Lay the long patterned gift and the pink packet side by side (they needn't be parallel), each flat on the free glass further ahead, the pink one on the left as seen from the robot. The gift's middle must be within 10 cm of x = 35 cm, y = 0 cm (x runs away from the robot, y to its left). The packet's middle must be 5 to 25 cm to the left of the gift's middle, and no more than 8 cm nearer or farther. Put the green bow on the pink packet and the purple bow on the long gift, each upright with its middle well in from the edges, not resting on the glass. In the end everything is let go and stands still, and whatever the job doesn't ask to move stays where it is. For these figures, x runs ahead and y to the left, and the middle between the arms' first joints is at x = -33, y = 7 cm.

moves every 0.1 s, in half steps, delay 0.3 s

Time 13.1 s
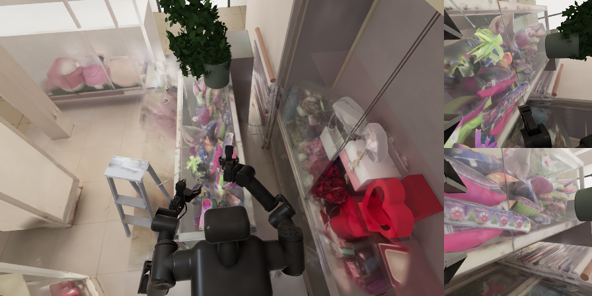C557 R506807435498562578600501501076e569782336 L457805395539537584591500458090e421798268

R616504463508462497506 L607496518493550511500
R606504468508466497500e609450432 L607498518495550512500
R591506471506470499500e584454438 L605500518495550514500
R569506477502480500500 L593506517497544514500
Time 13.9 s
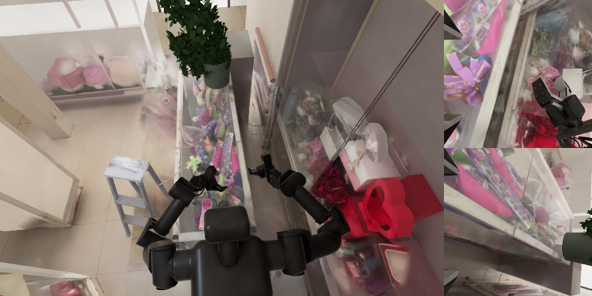C557 R542804424460553574588500547107e615768316 L498808398576554537544499410090e414788308

L506504501
L502498502
hold
hold
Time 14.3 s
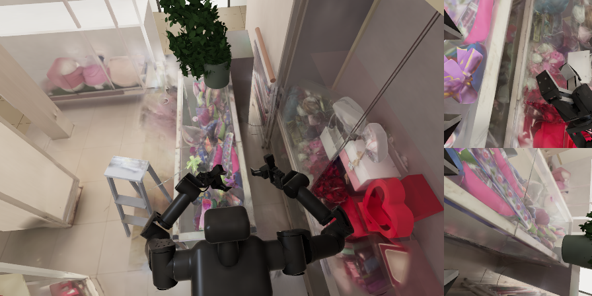C557 R545804422457553574586500550107e618765314 L506813399578557526532499405090e418786315

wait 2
L516510504
L529520507500498500500
L537528508
L537532508500496498500
L526534505
L518536500
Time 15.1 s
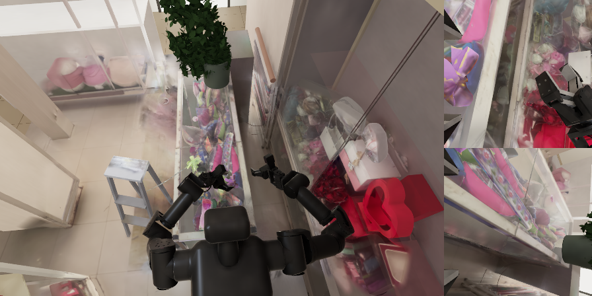C557 R545805422457553573586500550107e618765313 L510815400577557527533500406090e421787316

L506536501
L502534498
L500522498e494496501
L500510496e494496503
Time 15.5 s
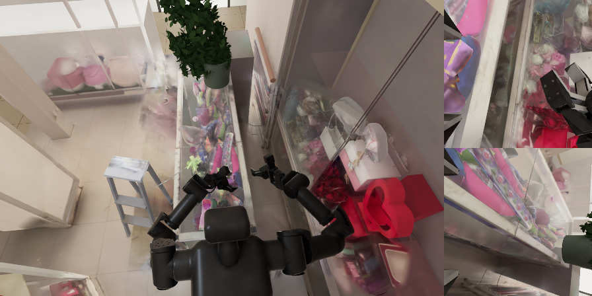C557 R545805422457553573586500550107e618765313 L515821402578556528534500406090e425788316

L496502500500500502460
L496500502500500502460
L498500502500500500460
L498502502500500500460
